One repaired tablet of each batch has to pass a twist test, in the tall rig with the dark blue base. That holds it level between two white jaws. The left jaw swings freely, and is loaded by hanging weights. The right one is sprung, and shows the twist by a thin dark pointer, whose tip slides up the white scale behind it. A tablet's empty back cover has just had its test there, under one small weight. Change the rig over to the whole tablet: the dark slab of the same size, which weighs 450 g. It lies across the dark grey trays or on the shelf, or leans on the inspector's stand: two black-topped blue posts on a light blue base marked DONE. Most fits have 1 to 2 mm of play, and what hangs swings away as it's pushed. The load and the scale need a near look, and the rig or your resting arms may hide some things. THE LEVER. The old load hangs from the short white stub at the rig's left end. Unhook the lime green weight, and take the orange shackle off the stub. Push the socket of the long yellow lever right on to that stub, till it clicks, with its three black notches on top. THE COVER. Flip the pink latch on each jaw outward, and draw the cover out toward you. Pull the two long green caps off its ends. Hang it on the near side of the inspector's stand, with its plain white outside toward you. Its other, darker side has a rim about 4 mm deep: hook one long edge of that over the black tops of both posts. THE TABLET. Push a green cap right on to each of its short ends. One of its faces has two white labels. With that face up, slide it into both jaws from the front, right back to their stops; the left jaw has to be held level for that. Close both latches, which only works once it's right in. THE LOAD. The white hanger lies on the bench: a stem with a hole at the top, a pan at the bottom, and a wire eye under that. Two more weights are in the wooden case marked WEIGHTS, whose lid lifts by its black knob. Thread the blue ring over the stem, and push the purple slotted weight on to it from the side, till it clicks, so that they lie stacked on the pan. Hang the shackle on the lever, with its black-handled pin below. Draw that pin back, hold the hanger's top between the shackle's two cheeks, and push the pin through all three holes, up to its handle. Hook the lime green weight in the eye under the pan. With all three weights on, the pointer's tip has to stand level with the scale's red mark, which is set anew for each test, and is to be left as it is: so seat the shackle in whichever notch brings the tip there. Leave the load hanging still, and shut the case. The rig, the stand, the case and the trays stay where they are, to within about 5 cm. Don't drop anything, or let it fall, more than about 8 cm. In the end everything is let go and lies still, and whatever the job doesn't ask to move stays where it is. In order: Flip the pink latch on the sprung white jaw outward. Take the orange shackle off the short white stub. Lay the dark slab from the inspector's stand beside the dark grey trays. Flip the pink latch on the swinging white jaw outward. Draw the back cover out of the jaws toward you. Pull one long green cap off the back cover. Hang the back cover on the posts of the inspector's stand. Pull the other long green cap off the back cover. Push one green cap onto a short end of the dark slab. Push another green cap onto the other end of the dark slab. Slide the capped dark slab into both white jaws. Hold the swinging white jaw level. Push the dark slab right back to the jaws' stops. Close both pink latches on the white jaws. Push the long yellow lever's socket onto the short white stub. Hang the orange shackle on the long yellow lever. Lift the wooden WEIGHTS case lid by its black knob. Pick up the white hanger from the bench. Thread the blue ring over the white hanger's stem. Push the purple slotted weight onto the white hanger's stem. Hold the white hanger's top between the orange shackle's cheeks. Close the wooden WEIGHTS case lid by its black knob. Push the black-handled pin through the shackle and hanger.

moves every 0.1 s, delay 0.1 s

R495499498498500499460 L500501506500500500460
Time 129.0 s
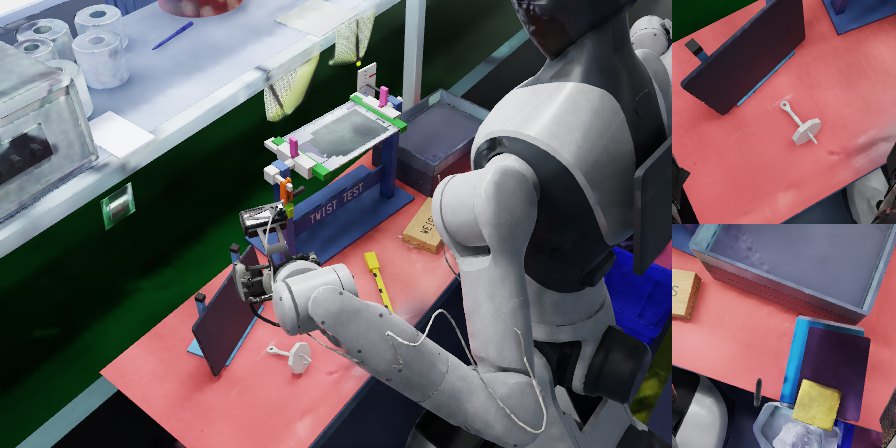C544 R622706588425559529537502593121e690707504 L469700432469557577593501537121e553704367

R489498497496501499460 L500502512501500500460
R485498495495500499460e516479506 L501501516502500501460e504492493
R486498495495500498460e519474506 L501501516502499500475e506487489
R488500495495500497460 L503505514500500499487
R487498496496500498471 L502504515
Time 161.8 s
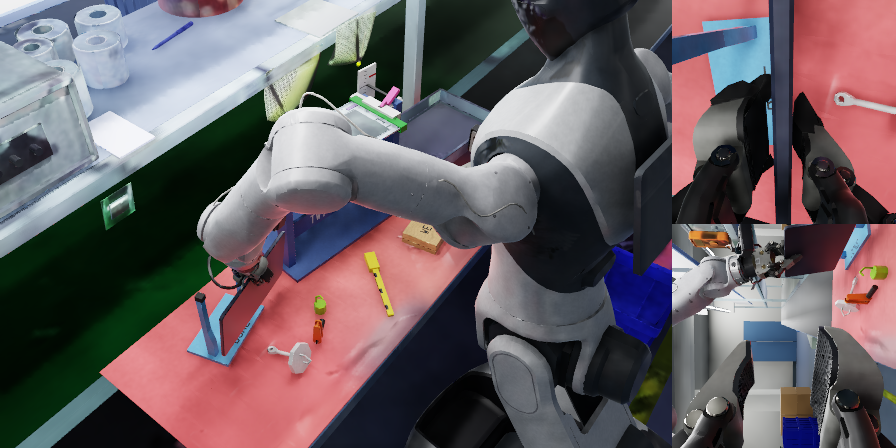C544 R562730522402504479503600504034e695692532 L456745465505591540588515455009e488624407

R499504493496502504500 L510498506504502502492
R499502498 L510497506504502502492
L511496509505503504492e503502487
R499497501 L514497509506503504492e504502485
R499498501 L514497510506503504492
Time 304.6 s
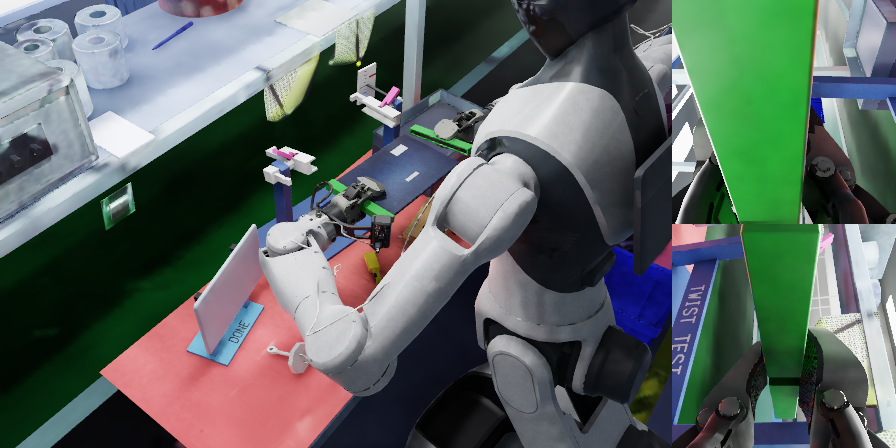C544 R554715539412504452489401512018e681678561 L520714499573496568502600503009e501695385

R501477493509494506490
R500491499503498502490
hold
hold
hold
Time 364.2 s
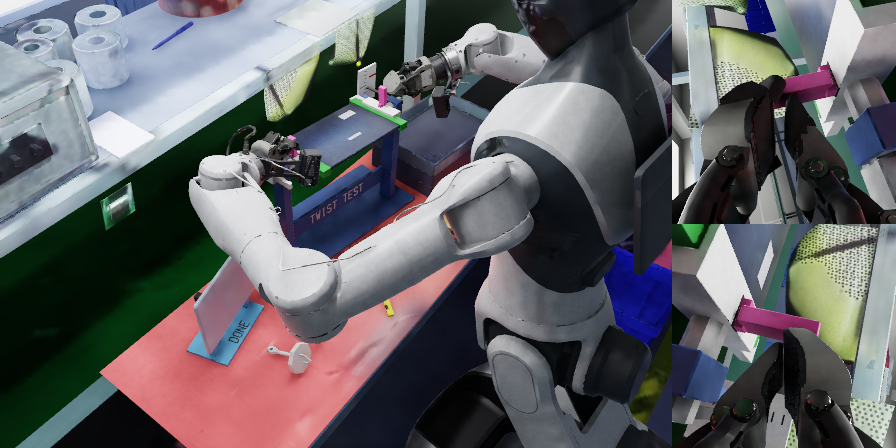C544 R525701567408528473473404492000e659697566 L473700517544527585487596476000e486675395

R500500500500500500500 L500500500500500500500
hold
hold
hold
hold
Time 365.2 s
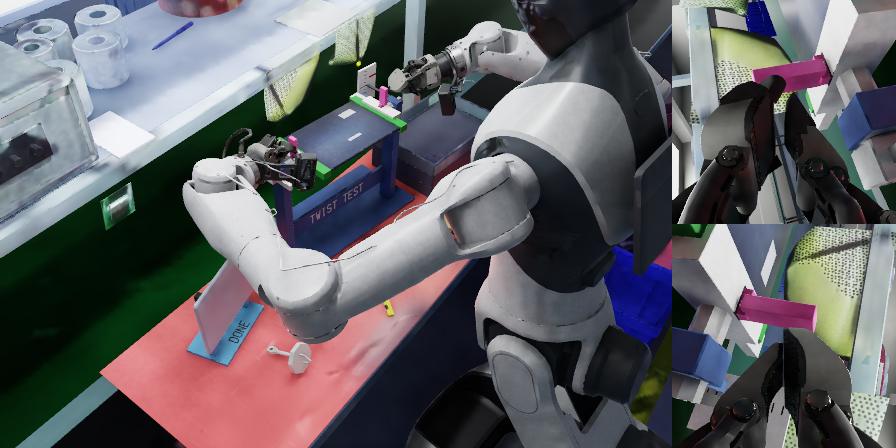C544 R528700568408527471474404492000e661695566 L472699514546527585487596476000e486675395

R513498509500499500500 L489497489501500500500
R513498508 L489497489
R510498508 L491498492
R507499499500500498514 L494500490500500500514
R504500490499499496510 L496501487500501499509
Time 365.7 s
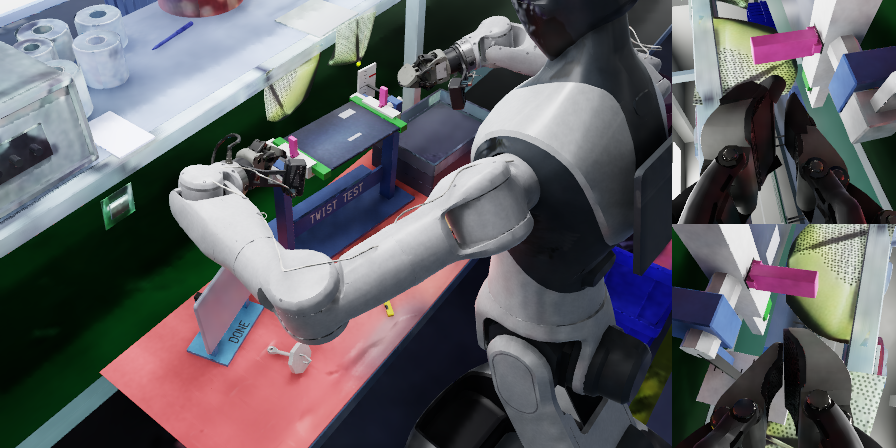C544 R534699571409527469474404492001e666691566 L467698509547526584487596477001e486674393

R503500486499499495507 L495503486500500499506
R502500486500499496500 L496503486
R502500486500499496500 L497503485
R503500485499499496500 L497503485
R503500485499498496500 L497503486500501500500
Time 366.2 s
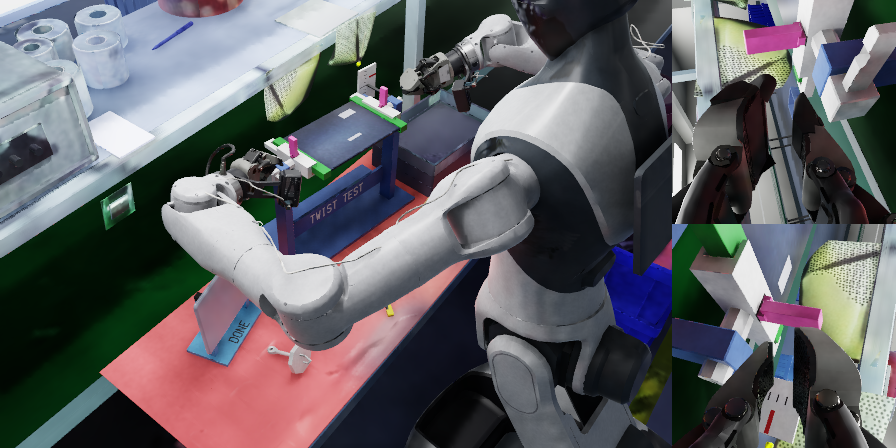C544 R536699565412534467466406494010e667690566 L465699502547526584487597478009e487672390

R502500490500499497500 L497503491
R500500491500499497515 L498503491500500499535
R500501488499499496515 L500504488500500499535
R499500485499499497509 L499505486499499500523
R500500483499499497500 L500505486499500500506
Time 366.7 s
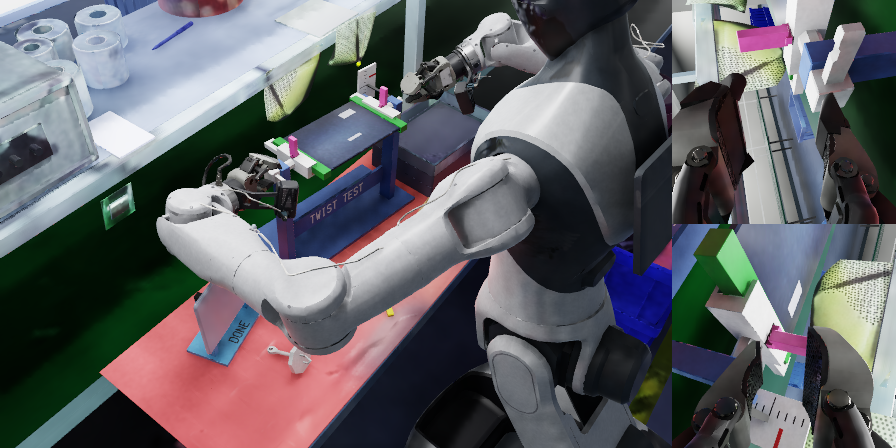C544 R536700560415539465460408495023e667689566 L465701497549525584487597479038e488671388

R500500483499499496500 L501505486
R499500484500499496500 L501506486
R499499484500499497500 L501507486500500499500
R500499486499499497500 L501506489
R500500486499499497510 L500506488
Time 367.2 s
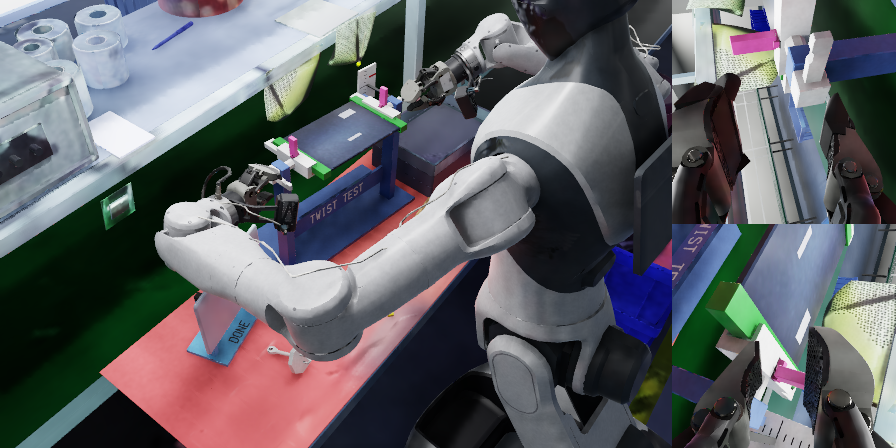C544 R536700552418544464454411496024e665691567 L465702490549525584487597479044e490669384

R499501486499499497510e496493505 L501505487
R499501484499498497506e496491506 L501506486500500498500
R500501486501499496500 L502505486
R500501486500499496500 L501506485
R499500483499498496500 L501506485
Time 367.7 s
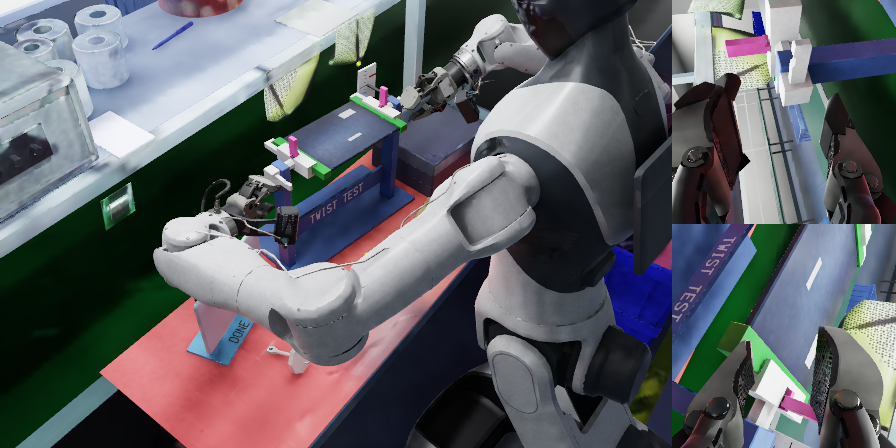C544 R536701544422550461447415497034e662689569 L465705484550523584489597480044e491667381

R499501484499499496500e493493506 L502506486
R499499486500499498500e496487507 L502505489
R500503490502500497500 L504504489500501498500
R499504489501500496500 L506503488
R498505485500499496500 L506503487500500498500
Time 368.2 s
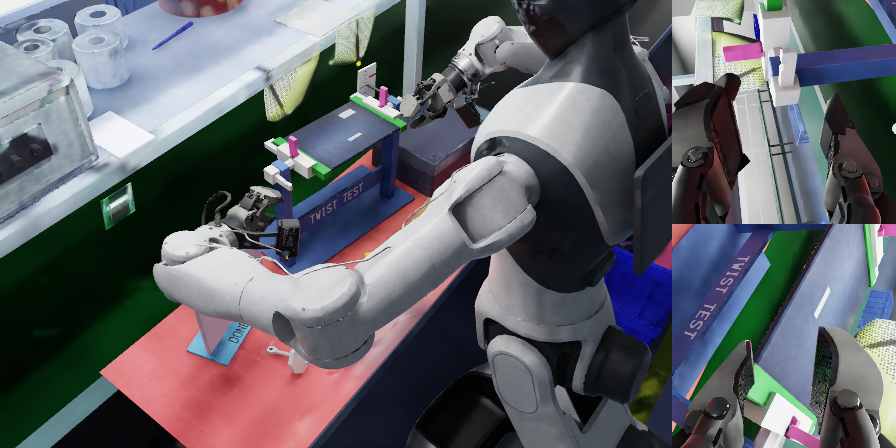C544 R536703538426555461442419497034e659688571 L467706478551522583490597480044e493665378

R497505485500499496500e489494506 L507503487501500497500
R497505484500500496500e489490508 L507504486500501497500
R498505487502500496500 L507504486500501498500
R498505486502499496500 L506502487501500498500
R498503488501499497500 L505503490
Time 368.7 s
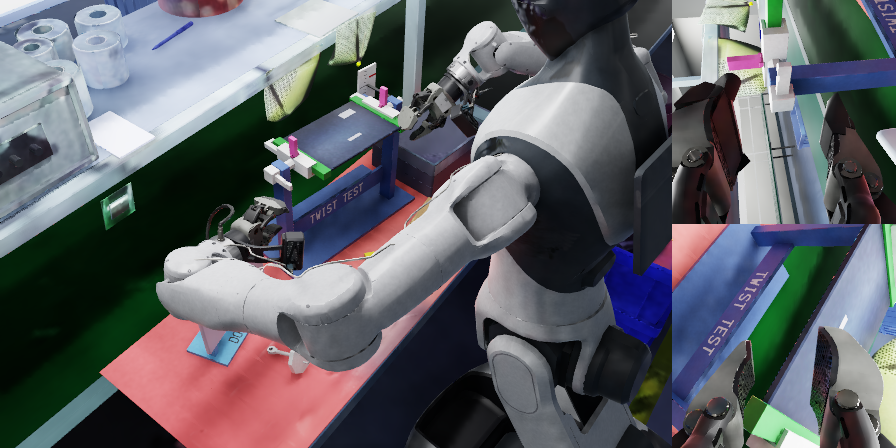C544 R535706532430560461436423497034e654687573 L469707472552519583492598482044e495662376

R497506490501500497500e491490506 L507503495501500498500
R496510492502501497500e490488507 L510502498502500498500
R496512494504501496500 L511503498502499497500
R495511493503501496500 L510503498503498497500
R495511491503501497500 L511503498503498498500
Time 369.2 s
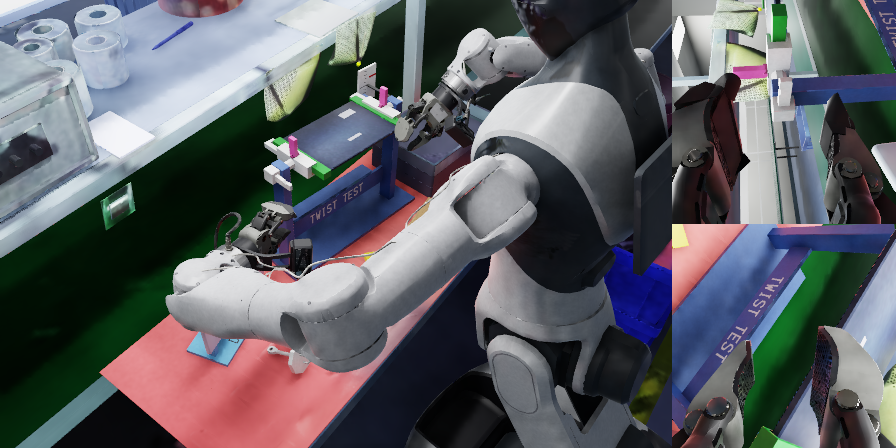C544 R533711527434566464430429496034e648686575 L474707469552513584496599487044e496660374

R495512492503501497500e487490505 L511503498502499498500
R496512491502500496500e486486507 L511502498502499497500
R497508496503501497500 L508502499502499498500
R495508496503501498500 L505504502502498499500
R495511495503501497500 L503505505503497500500
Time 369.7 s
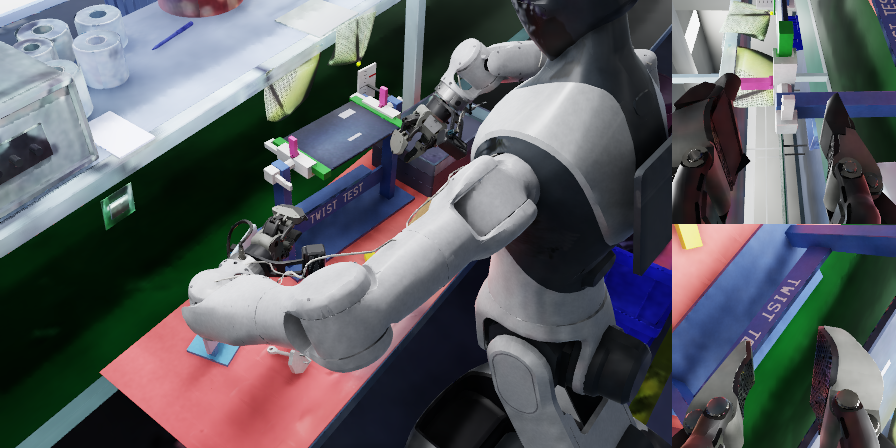C544 R531716524438572469426433495034e641683576 L478708469551508586499600492044e497658373

R496513494503501497500e485489504 L505505506503497499500
R496513494503500497500e485485505 L506505507503496499500
R496514497504500496500 L506506507503496500500
R494513497504501497500 L506506506502497500500
R495513495504501497500 L505506507502497499500
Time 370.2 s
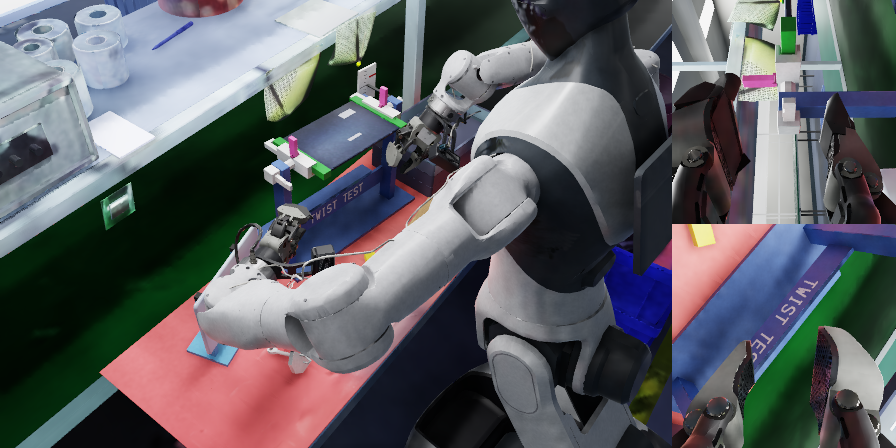C544 R529723522442577473422438493034e635681578 L480709472546503589499600497044e497659373

R496510495503501498500e485488502 L505505506502498499500
R496510493502500497500e485485503 L504504503
R497511495503500496500 L501502501
R496512494503500497500
R497513493503500497500
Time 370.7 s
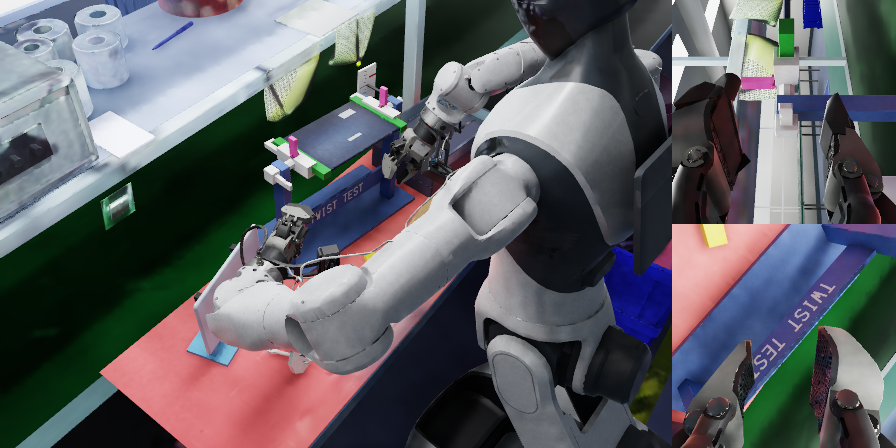C544 R528729520446581478418443491034e628678578 L481711474543501590499600500044e497660373

R497514492503500496500e481490499
R497514491502500496500e479488499
R497512494504500496500
R498510495503500497500
R497509493502499497500
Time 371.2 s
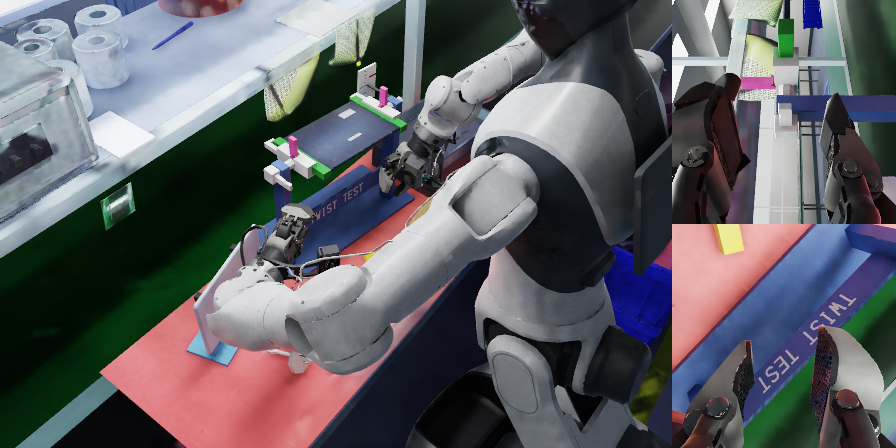C544 R526736517452586483414450489034e618676577 L482711474543500590499600500044e497660373

R498511493502500496500e482493496
R499513491502500495500e480492495
R498512492503499496500
R497512492503499496500
R498512491503499496500
